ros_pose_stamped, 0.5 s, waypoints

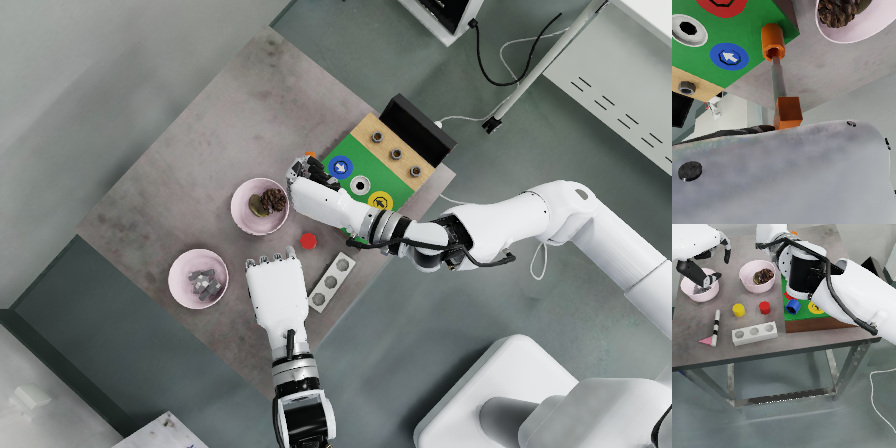R 636 22 191, 60 -31 -74, 57 82 12, 16, tips -38 130 188, -45 166 207, -50 121 152, -70 125 143, -91 131 136. L 528 163 209, 27 -34 -90, 77 -49 42, 24, tips 22 98 202, 22 159 213, 33 118 159, 55 122 155, 77 127 151. Camera 441 145 1001, 12 -11 -99, -69 -73 0
right_pose: {position: {x: 0.6364, y: 0.0225, z: 0.1912}, orientation: {x: 0.299, y: 0.884, z: -0.053, w: 0.355}}
right_gripper: {position: 0.0160}
right_thumb: {thumb_x: -0.0384, thumb_y: 0.1304, thumb_z: 0.1876}
right_index: {index_x: -0.0452, index_y: 0.1664, index_z: 0.2071}
right_middle: {middle_x: -0.0500, middle_y: 0.1214, middle_z: 0.1520}
right_ring: {ring_x: -0.0702, ring_y: 0.1248, ring_z: 0.1430}
right_little: {little_x: -0.0911, little_y: 0.1306, little_z: 0.1360}
left_pose: {position: {x: 0.5284, y: 0.1634, z: 0.2092}, orientation: {x: 0.861, y: 0.456, z: 0.042, w: 0.220}}
left_gripper: {position: 0.0243}
left_thumb: {thumb_x: 0.0216, thumb_y: 0.0983, thumb_z: 0.2015}
left_index: {index_x: 0.0223, index_y: 0.1589, index_z: 0.2133}
left_middle: {middle_x: 0.0330, middle_y: 0.1181, middle_z: 0.1592}
left_ring: {ring_x: 0.0549, ring_y: 0.1219, ring_z: 0.1547}
left_little: {little_x: 0.0766, little_y: 0.1266, little_z: 0.1508}

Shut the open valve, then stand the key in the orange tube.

right_pose: {position: {x: 0.6363, y: 0.0228, z: 0.1791}, orientation: {x: 0.299, y: 0.884, z: -0.054, w: 0.355}}
right_gripper: {position: 0.0000}
right_thumb: {thumb_x: -0.0384, thumb_y: 0.1303, thumb_z: 0.1877}
right_index: {index_x: -0.0453, index_y: 0.1660, index_z: 0.2070}
left_pose: {position: {x: 0.5286, y: 0.1633, z: 0.2093}, orientation: {x: 0.861, y: 0.456, z: 0.039, w: 0.221}}
left_gripper: {position: 0.0295}
left_thumb: {thumb_x: 0.0217, thumb_y: 0.0995, thumb_z: 0.2014}
left_index: {index_x: 0.0223, index_y: 0.1577, index_z: 0.2131}
